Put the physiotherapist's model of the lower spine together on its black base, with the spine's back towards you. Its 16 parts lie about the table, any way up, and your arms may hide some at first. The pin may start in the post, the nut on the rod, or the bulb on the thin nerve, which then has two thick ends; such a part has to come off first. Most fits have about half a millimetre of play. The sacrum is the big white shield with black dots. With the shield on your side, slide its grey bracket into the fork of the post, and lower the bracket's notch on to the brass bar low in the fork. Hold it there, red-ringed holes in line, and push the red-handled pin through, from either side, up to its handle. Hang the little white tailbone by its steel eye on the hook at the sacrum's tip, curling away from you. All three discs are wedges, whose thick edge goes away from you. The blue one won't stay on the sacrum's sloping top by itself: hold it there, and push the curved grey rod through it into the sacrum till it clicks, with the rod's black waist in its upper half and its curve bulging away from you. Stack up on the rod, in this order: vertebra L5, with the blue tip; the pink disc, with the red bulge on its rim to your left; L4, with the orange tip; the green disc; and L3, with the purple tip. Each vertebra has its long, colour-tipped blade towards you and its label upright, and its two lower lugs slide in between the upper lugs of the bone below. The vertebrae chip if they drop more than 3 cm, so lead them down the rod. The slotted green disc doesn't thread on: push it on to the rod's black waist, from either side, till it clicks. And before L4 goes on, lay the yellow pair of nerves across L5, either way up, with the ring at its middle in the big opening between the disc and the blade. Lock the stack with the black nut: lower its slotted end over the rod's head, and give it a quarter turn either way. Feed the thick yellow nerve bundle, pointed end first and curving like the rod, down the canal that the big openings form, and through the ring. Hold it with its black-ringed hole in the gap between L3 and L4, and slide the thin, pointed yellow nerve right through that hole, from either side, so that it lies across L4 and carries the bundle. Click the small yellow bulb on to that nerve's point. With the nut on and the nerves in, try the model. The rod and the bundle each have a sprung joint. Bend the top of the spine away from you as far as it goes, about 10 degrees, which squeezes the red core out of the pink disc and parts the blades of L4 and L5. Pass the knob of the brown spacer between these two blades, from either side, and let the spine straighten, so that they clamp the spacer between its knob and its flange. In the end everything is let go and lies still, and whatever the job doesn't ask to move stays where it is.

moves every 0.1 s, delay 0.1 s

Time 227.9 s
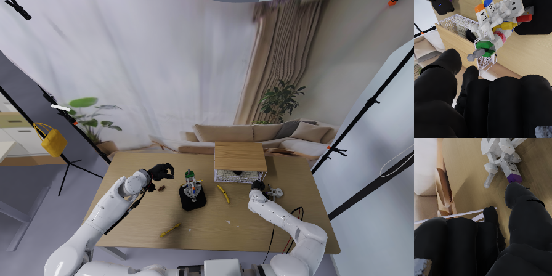C548 R603799399560580505507500400026e620728304 L458722382594535498486542589017e390687274

R506506499500500497500 L500497500499499499500
R506507498500500497500 L500498500499498499500
R504505498
R501504498 L501498500
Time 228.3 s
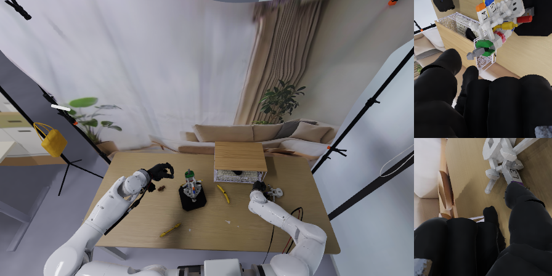C548 R606800399563578505507501400026e619728304 L458722382594534500485544589017e390687274

R500503500 L501498500
R500502500 L501498500
R499502499
R499502499
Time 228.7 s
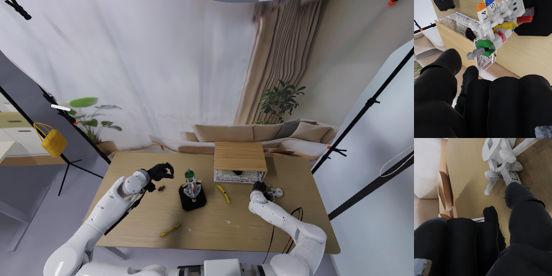C548 R606801399563578505507501400026e619728303 L458722383594534500485544589017e390687274

R499502499
R499502499
R499502499
R499502499
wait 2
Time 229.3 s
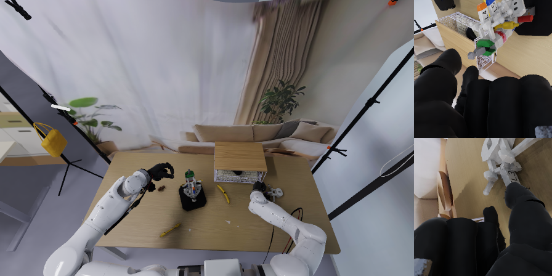C548 R606801399563578505507501400026e619729303 L458721383594534500485544589017e390687274

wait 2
R506509501
R512517501
R518521499
R518520499
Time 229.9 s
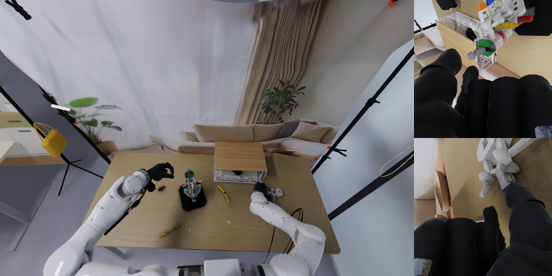C548 R609806400563578506508501400026e618730303 L458721383594534500485544589017e390687274

R515517499
R513515499
R506510500499500499491
R501507499499500499491
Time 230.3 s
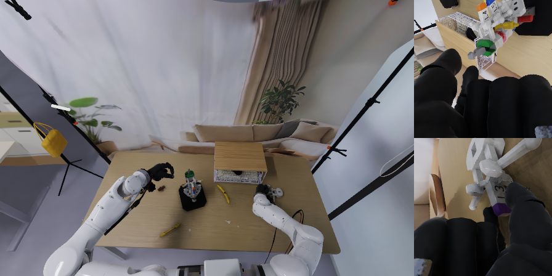C548 R614812400563577505508500400022e617732303 L458721383594534500485544589017e390687274

R498505500499500500489
R500505500500501500492
R501503500500501500489
R501502500500500500493
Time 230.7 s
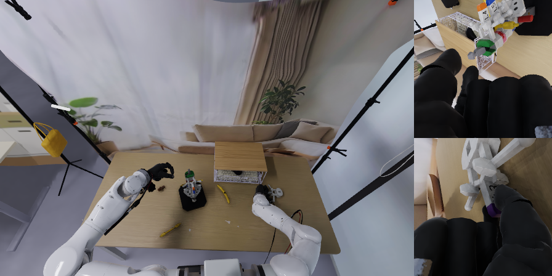C548 R613813400563577505507501400009e616732303 L458721383594534500485544589017e390687274

R501502499499500500494
R501502499499500500494
R501501499499500500494
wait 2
R501490499
R501478499
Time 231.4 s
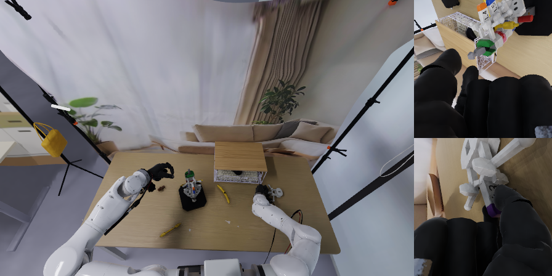C548 R613813399563577504508499400009e617731303 L458721383594534500485544589017e390687274

R501470502
R500469503
R500480502
R500491502
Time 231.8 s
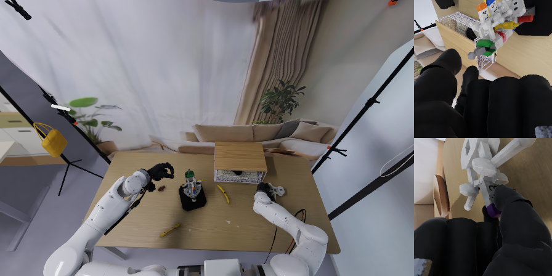C548 R613803399563577505508499400009e621728302 L458721383594534500485544589017e390687274

R500497501
R501498501
R501498501
R501498501
R501498501
R501498501
hold
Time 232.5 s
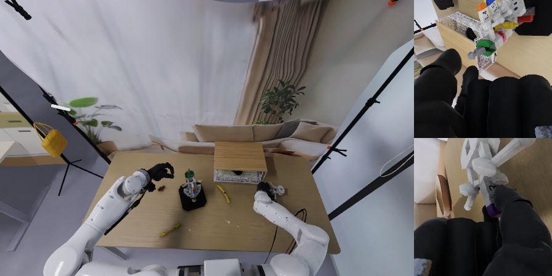C548 R613803400563577505508500400009e621727302 L458721383594534500485544589017e390687275

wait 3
R487493499501495500494 L501494506497497498500
R474486497502490499494 L503487511494495496500
R479491497501492499494 L501489509497497497500
R479492496501492499494 L500489510497496498500
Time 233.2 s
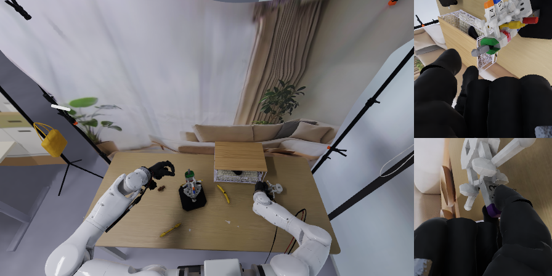C548 R607799399563577512516502401009e623726300 L459718385595530502483548586018e391686277

R474487495501489498494 L501487513495494496500
R466484494501487499494 L503482516495494496500
R478490496501492500494 L500489511497496498500
R479490497501491500494 L500489511497496498500
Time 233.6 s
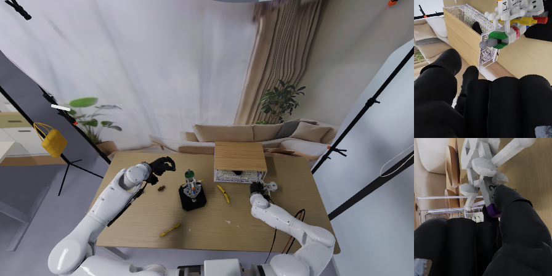C548 R597793397562575522530503405009e625724299 L461713389596526506480555581018e392684281

R473487496501488498494 L501487513495494496500
R467484495502487499494 L502483515495493496500
R478491496501492500494 L500489510497496498500
R479491496501492499494 L499492508498497499500
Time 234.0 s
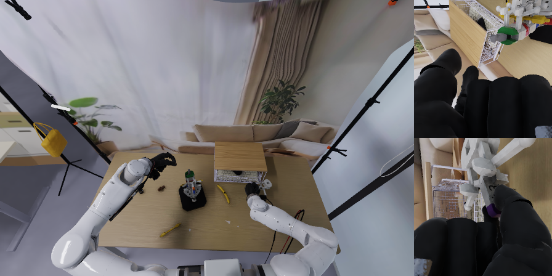C548 R587788396559574532543505410009e627722298 L461708394597521512477561576018e394682285

R473486496502489498494 L499492508497496498500
R466484495502486499494 L500490509498496498500
R479490496501491500494 L499493506
R480490496501492499494 L499497503
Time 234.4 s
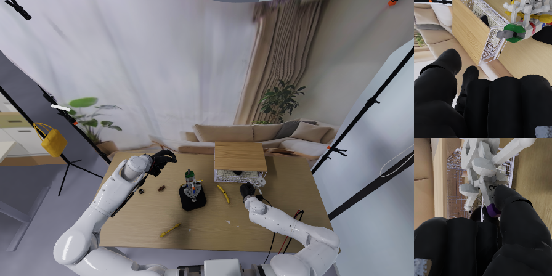C548 R577782394555572543556506418009e628721298 L462706396597520515476564573018e395681287

R473487496501489498494 L498500502
R466484495501487499494 L498500502
R479490497501492500494 L498500502
R479490497501492500494 L498500501
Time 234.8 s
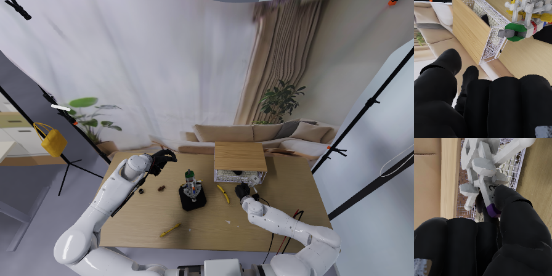C548 R567777392549570551567507426009e628720298 L462705396597520515476564573018e395681287

R473487496501489499494 L498500501
R467483495502487499494
R479489497502492499494
R479490496501492499494
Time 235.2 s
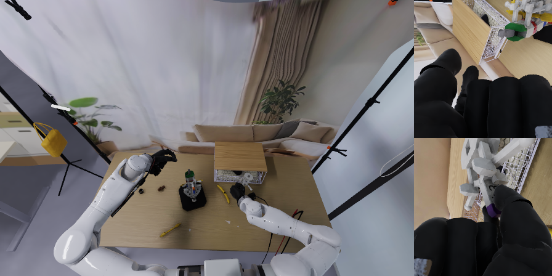C548 R557771391543568559577507436009e628719299 L462705396597520515476564573018e395681287

R471487495501488499494
R465483495502486499494
R478489497501492499494
R478489497501492500494
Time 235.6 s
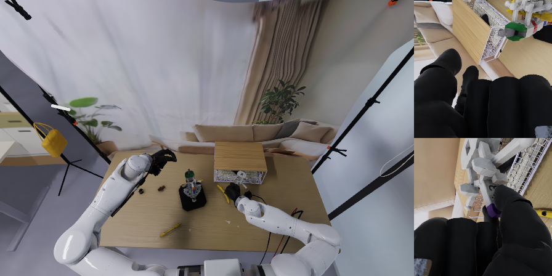C548 R547766389535566566585506448009e628718300 L462705396597520515476564573018e395681287

R471486496501489499494
R465483495502487499494
R477488497502491500494
R478488497502491500494
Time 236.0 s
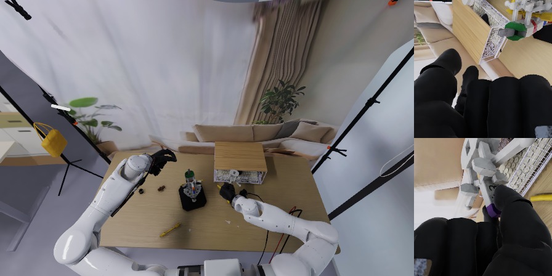C548 R537760387526565572592506461009e626717303 L461705396597520515475564573018e395681287

R472486497502489499494
R465482496502487499494
R478488497501492499494
R478487498501492500494
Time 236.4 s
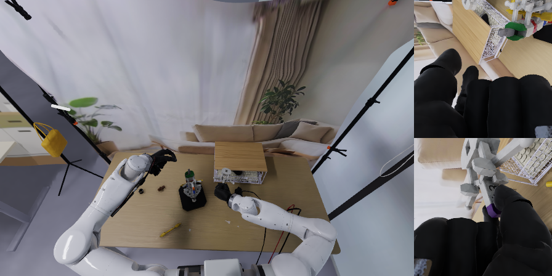C548 R527755385516563576597505475009e624717306 L461705396597520515475564573018e395681287

R472485497502489499494
R467481497503487499494
R480488499501492500494
R480488499501492500494
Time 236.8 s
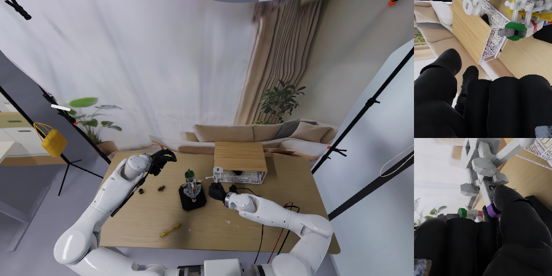C548 R516749383505561579599505489009e621716310 L461705396597520515475564573018e395681287

R473486498502489499494
R466481497503487499494
R479488499501493499494
R480488499501493499494
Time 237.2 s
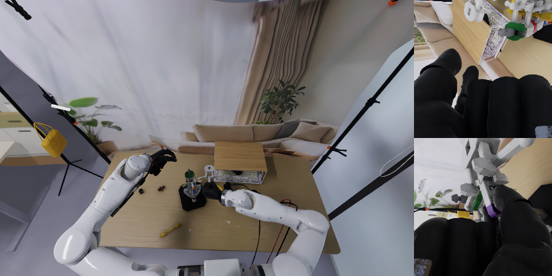C548 R506744382495559580600503504009e618714315 L461705397597520515475564573018e395681287

R473486498502489499494
R468482497503487499494
R480489499501492499494
R483491499501494499494
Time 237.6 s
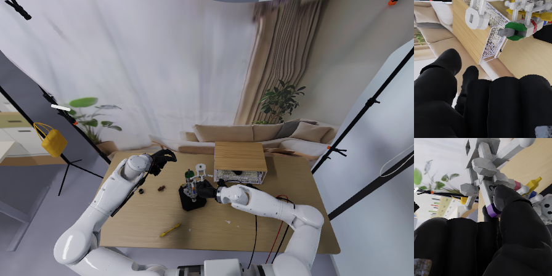C548 R496738380484557580598502518009e613712319 L461705396597520515475564573018e395681287

R482492499501493499494
R481491498501493499494
R485494499501494499494
R487495499501495499494
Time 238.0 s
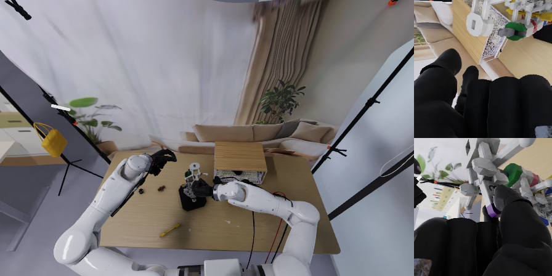C548 R490735379477556579596500527009e610711322 L461705396597520515475564573018e395681287

R490497499500496500494
R493498499
R495502501500499500494
R494505501500498499494
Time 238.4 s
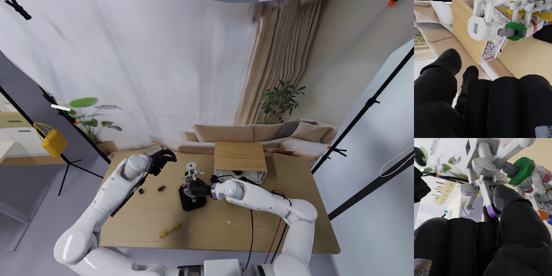C548 R487734379475556579595500530009e607710324 L461705396597520515475564573018e395681287

R494507500
R494507500501498500494
R495506500
R498505499
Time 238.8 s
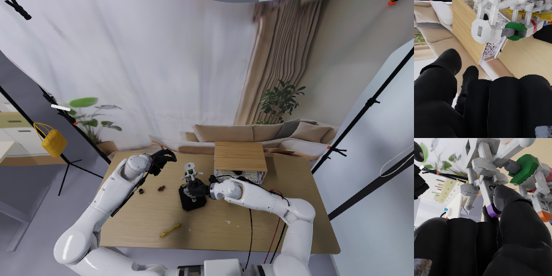C548 R485735379473555579595499532009e606710325 L461705396597520515475564573018e395681287

R498503499
R499502499
R499502499
R499502499
R499502499
R499502499
R499502500
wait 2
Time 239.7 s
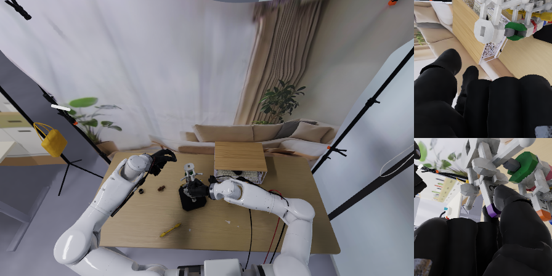C548 R485736379473556579594499533009e606710325 L461705397597520515475564573018e395681287

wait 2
R499503500
R499506500
R500507500
R500507501
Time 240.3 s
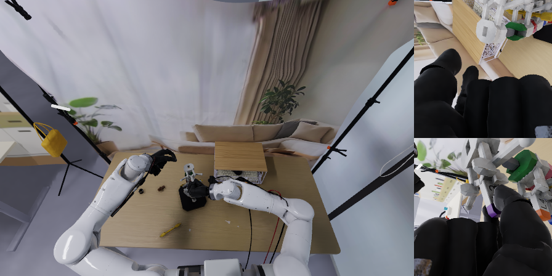C548 R485738379473556579594499533009e605711325 L461705397597520515475564573018e395681287

R500507502
R500507501
R500507501
R499507501
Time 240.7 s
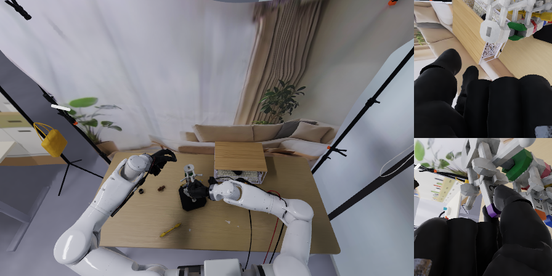C548 R485740380473555579594499533009e605712325 L461705397597520515475564573018e395681287

R500510501498499500494
R500513502496499499494
R501510502
R500507501497501499494
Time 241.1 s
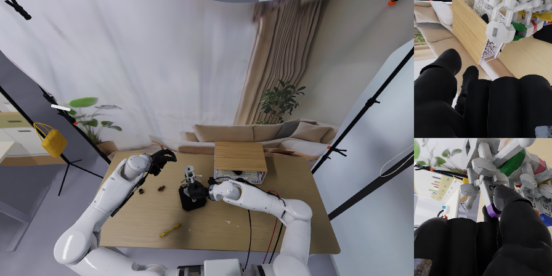C548 R485744380473558577594500534009e604713325 L461705397597520515475564573018e395681287

R500508500496500499494
R500506501497500499494
R500506501497500499494
R500506500496500499494
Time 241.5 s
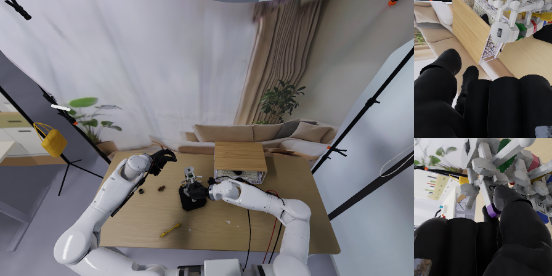C548 R484747380474562574594500534009e603713325 L461705397597520515475564573018e395681287

R500507500496501499494
R500507501497501499494
R500504501
hold
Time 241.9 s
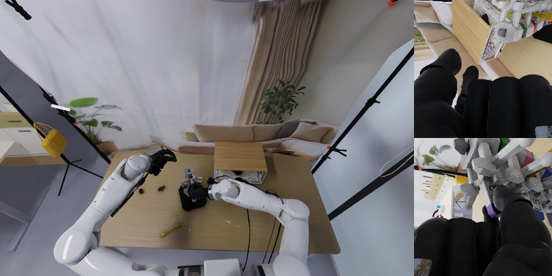C548 R484749381475565572594500533009e602713326 L461705397597520515475564573018e395681287

hold
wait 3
R500500500500500500514
hold
R500500500500500500496
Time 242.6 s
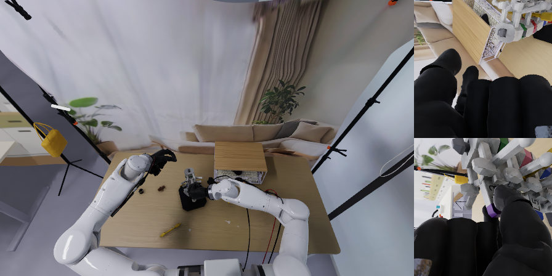C548 R484749381475565571594500533015e602713326 L461705397597520515475564573018e395681287

R500500500500500500491
hold
hold
hold
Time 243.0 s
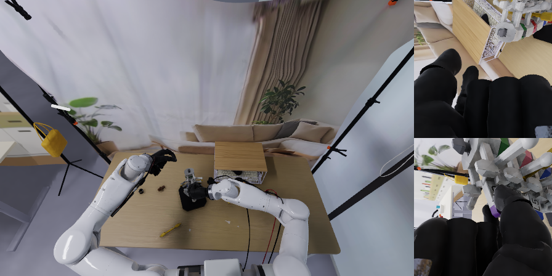C548 R484749381475565571594500533009e602713326 L461705397597520515475564573018e395681287

hold
R500497500500500500513
R501494500500500500513
R502490495500500500506
R503487490
R505484486
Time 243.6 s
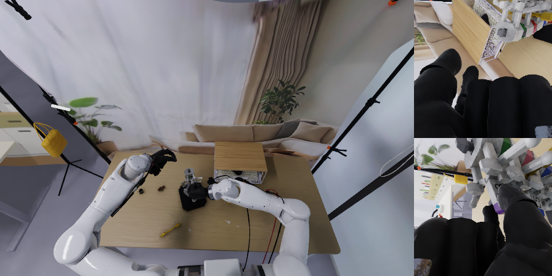C548 R485747378475566571594500533016e604713325 L461705397597520515475564573018e395681287

R506482484
R505482485
R505484486
R503490492
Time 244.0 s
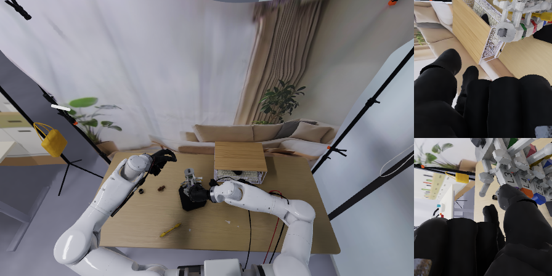C548 R487741372475566571594500533016e607711324 L461705397597520515475564573018e395681287

R501495497
R501498500
R501498501
R501498501
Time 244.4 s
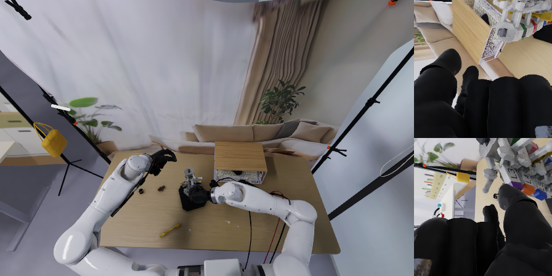C548 R487740372475566571594500533016e608711323 L461705397597520515475564573018e395681287

R501498501
R501498501
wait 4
R506500500495500502500 L492501496502504502528
R511500501490501505500 L484501492504508505528
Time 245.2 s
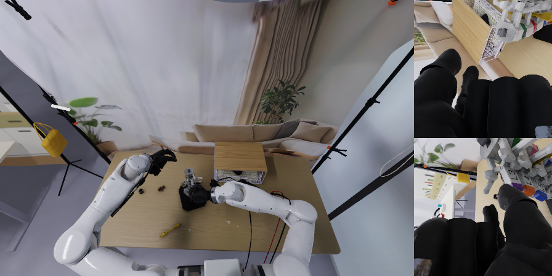C548 R488739371474568569594502534016e609711322 L461706396597521513477563574032e394681286

R517501504486503507500 L474501489505511507513
R520502504484503508500 L470501486506513508500
R522501505483504509500 L467501486507513508500
R522501505483504509500 L468501486507513509500
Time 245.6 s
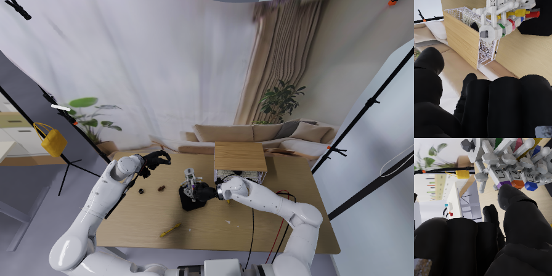C548 R495739372468579553594519528016e613712319 L450707390595532497485554583044e393682282

R521502504483503508500 L469503486507513509500
R522502504483503508500 L470504487507513509500
R522502505483504508500 L470507489507513509500
R522503505483504508500 L471508490508513510500
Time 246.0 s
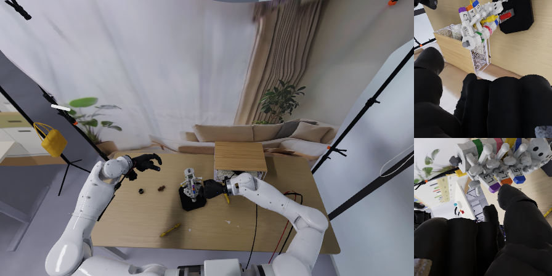C548 R503739373460586533592536517016e618713315 L438709383587547482496543590044e392683279

R521502504483504508500 L472513491508512510500
R522502504483504508500 L474516492508511510500
R522503504483503508500 L476522495508511511500
R522504505483503508500 L478526497509511511500
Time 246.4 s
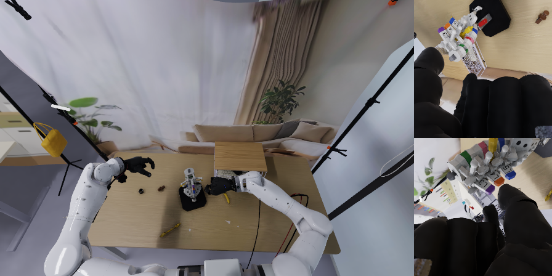C548 R511739373451587512587549503016e621714312 L427715380573563475506531595044e391684277

R518503504486503507500 L479529499509510511500
R514503503489503505500 L479531499509509511500
R507502502494501503500 L481532500509508511500
R503502502 L482532500509508511500
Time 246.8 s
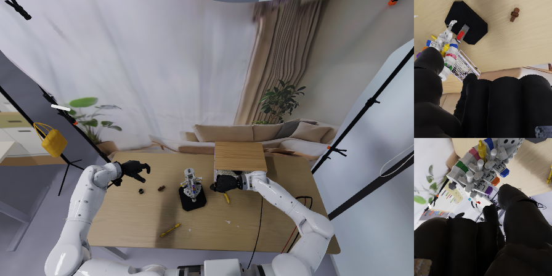C548 R517740375445584499583555492016e622715310 L419727380557579476515519597044e391686277

L489522500505505507500
L490522501505504506500
L486528503508505509500
L488527501506504507500
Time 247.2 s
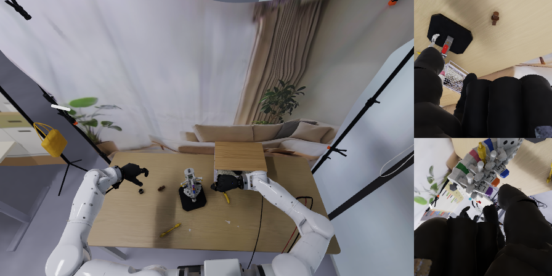C548 R517740375445584499583555492016e622715310 L412737381544588481521511597044e391688276

L491527502505504507500
L489530505507504509500
Re502495501 L490531503506503508500
Re502494501 L491531504506502508500
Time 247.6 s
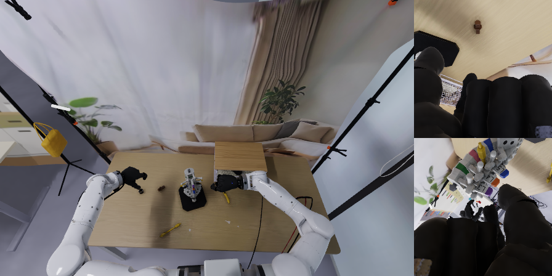C548 R516740375445583499583555492016e622715310 L408748383531594487525505597044e390690276

L491534506506502509500
L493536506506502509500
L494536508505501509500
L493536508505500509500
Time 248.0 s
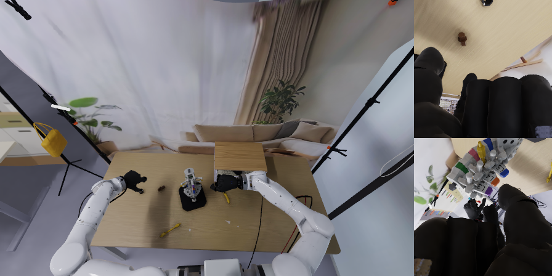C548 R517740375445583499583555492016e622714311 L403761386518598496526499596044e391692277

L494537509505500509500
L497525504502500505500
L498524505501499505500
L495528512503497508500
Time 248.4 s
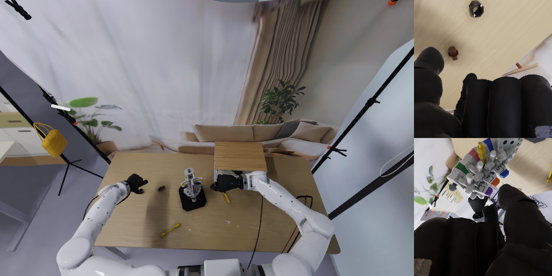C548 R517740375445584499583555492016e622714310 L401771390507600502525496597044e392694281

L496536511503497509500
L498524506502499506500
L496524506500497506500
L493528513500493509500
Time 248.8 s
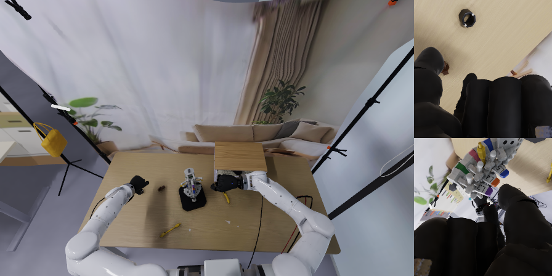C548 R517740375445584499583555492016e622714310 L398782394496600506521495598044e395697287

L495534512500493509500
L495529511499493508500
L493524509498492507500
L496518509499494506500e510514513
